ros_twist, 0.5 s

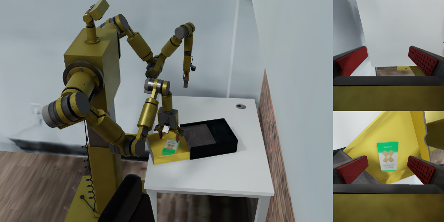R 352 -24 92, 3 17 -98, -97 22 0, 81. L 407 426 163, -2 -1 -100, 0 -100 1, 83. Camera 492 -1562 1324, -8 82 -56, 99 10 0

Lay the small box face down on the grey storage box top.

right_twist: {linear: {x: 0.005, y: 0.021, z: -0.107}, angular: {x: -0.01, y: -0.01, z: 0.09}}
right_gripper: {position: 0.083}
left_twist: {linear: {x: 0.000, y: 0.000, z: 0.000}, angular: {x: 0.00, y: 0.00, z: 0.00}}
left_gripper: {position: 0.083}
